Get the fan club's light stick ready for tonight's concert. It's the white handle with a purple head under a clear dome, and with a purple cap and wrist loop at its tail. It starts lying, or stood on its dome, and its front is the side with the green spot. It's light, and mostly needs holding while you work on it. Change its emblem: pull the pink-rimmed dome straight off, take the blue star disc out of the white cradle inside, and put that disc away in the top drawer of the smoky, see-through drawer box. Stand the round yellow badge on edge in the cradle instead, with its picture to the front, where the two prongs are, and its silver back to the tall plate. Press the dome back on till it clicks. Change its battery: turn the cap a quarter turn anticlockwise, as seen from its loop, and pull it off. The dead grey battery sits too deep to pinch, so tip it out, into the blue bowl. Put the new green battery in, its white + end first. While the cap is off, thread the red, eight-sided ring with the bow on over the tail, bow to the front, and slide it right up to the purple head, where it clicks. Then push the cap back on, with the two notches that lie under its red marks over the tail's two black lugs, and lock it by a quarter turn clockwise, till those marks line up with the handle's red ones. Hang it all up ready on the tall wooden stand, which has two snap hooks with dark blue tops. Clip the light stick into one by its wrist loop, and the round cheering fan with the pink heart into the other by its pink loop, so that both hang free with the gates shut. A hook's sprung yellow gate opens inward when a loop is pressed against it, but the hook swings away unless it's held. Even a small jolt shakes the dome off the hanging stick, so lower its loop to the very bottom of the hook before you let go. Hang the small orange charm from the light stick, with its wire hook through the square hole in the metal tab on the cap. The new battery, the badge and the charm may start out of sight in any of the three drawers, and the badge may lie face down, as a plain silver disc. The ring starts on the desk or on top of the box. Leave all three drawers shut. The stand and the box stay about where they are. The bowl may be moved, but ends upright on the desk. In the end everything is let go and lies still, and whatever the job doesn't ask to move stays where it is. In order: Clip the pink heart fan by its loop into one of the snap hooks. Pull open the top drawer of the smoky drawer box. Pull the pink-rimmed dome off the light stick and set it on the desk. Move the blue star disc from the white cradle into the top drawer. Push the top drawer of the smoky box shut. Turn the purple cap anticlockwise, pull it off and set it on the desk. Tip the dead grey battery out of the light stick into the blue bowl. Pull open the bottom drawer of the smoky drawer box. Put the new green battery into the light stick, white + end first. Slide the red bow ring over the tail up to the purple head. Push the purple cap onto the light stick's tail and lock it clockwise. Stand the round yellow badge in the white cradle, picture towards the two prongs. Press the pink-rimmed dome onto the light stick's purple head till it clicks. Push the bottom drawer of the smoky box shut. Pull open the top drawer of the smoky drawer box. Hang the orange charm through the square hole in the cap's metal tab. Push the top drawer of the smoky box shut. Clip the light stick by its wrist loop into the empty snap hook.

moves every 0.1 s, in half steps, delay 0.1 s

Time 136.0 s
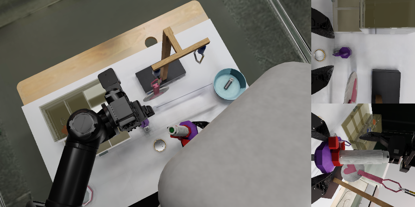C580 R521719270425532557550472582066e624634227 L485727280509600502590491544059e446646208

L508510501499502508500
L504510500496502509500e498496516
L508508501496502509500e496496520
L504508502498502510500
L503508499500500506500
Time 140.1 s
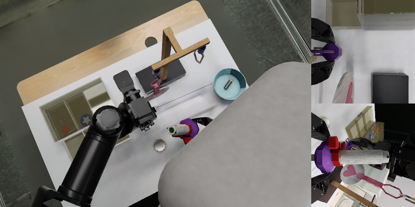C580 R521720272419535546536469588066e628632233 L488737280503600501591497542036e447645211

R507506516503480493490 L489448448509510484490
R504502512502486494490 L490466466505506489490
R501502513502486494490 L500462470505506487490
R502506512500480494490 L508450464509508482490
R504506517503478493490 L504444454511510483490
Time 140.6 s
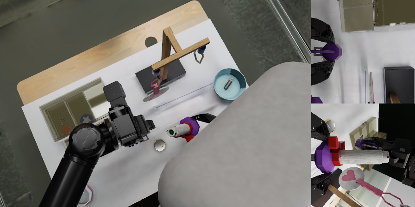C580 R523722274414540531518467593066e631631241 L488724269519598508592479534036e436640198

R503502514504486495490 L501466470506506490490
R501502513502486494490 L512464481510506491490
R502506510501480492490 L527446483517508485490
R505504519503478493490 L526442478518508483490
R505504519503478493490 L527442483519508484490
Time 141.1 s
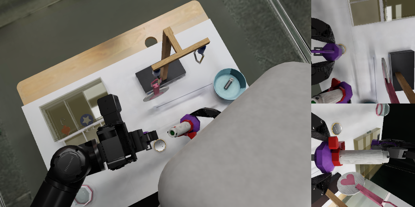C580 R523723276412545518502465594066e633630248 L492712264531594517590465525036e430634187

R505506519503476493490 L532440485521508485490
R504506517503478493490 L529446486519508486490
R505506519504478491490 L532448490522506488490
R507508516504476491490 L532448496526504489490
R504506517503480493490 L532456491521504491490
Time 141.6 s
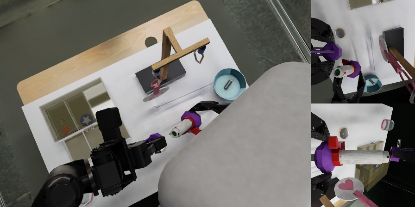C580 R525724279414551501480464591066e633629256 L501698262544583534586451510036e425627177

R502504512502490496490 L529470499518502492490
R500500506 L529478503518502492490
L526486500515502495490
L519500501507502499490
L516510504
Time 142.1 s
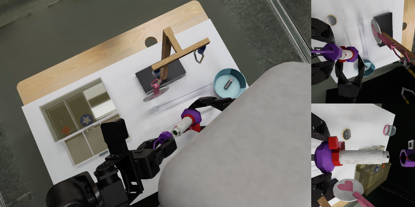C580 R525724280415552497475464590066e633629259 L506693263548576544584446501036e425625172

L510512506
L508510508
L507510505
L507510505
L505510504
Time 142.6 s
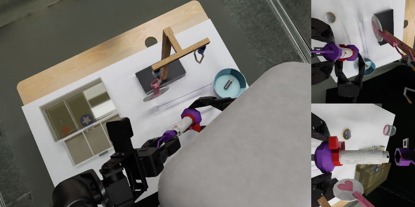C580 R525724281415552497475464590066e633629259 L508696264548576544584446501036e427627172

L507508505
L505506504
L503504503
hold
hold
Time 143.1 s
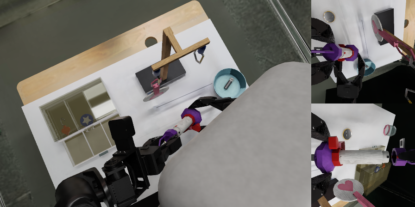C580 R525724281415552497475464590066e633629259 L509697265548576544584446501036e429630173

hold
L506504502
L510508506497498501490
L510512506
L510510506
L508512506
L510512508
